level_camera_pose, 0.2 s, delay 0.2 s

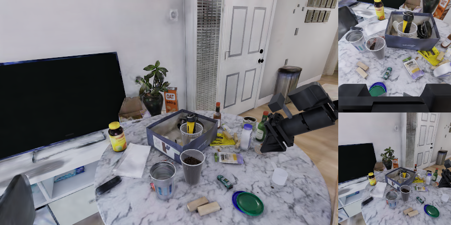R 311 368 457, -61 64 47, 61 0 80, 38. Camera 572, -2 43 90, 100 6 0
R578592364439564547561500580038

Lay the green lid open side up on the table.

R570612361437567539552499585021
